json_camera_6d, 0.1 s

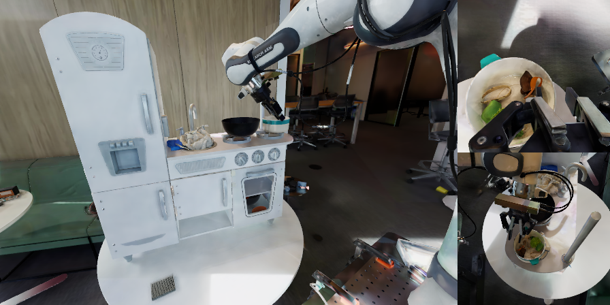R 225 -153 799, 67 67 32, 14 31 -94, 37. Camera 220, -4 -95 -32
{"arm": {"position": [0.225, -0.153, 0.799], "rotation": [0.726, -0.679, -0.110, 0.143, 0.306, -0.941], "gripper": 0.037}}

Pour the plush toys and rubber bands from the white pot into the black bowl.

{"arm": {"position": [0.230, -0.143, 0.800], "rotation": [0.733, -0.672, -0.106, 0.155, 0.317, -0.936], "gripper": 0.038}}
